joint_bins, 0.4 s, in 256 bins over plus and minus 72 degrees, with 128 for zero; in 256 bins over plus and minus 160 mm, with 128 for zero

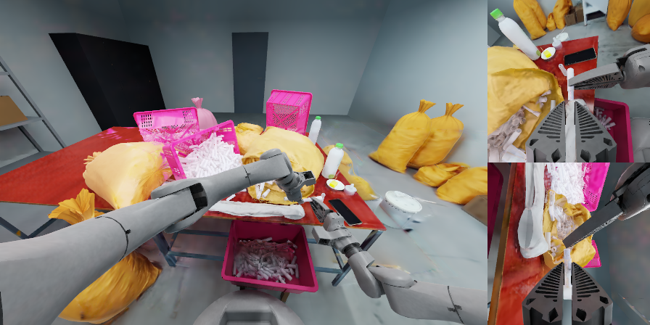R joints -41 -76 -69 -110 -14 -28 -49, 547 -317 101, 99 15 -8, 7 1 100, 17. L joints -6 1 70 -82 -10 62 -32, 551 -255 110, 31 -49 -81, -95 -13 -28, 22. Base. Camera 46 24 659, 83 0 -55, 0 -100 0

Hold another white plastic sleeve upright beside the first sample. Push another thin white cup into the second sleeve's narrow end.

128 128 128 128 128 128 128 9 128 127 128 129 128 128 128 0 128 128 128
